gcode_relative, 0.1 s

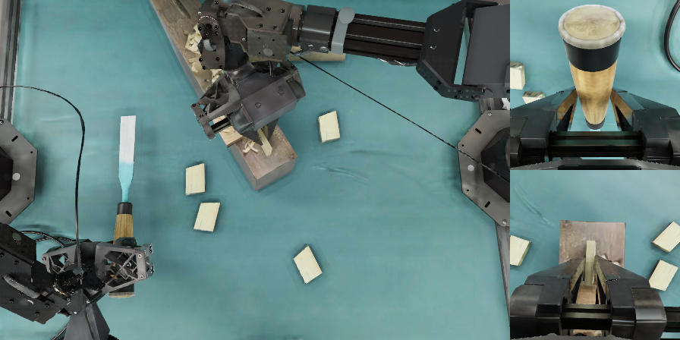R 35 -21 138, -50 -27 -82, -48 88 0, 7. L -125 206 64, 29 -13 -95, -1 99 -14, 30. Camera -148 1 797, 19 -1 -98, -2 -100 1

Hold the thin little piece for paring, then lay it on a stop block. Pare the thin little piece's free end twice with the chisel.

T1 G91 G1 X0.0 Y0.0 Z0.0 A0.0 B0.0 C0.0 S0.0
T2 G91 G1 X0.7 Y-9.7 Z2.9 A0.7 B1.6 C3.8 S0.0
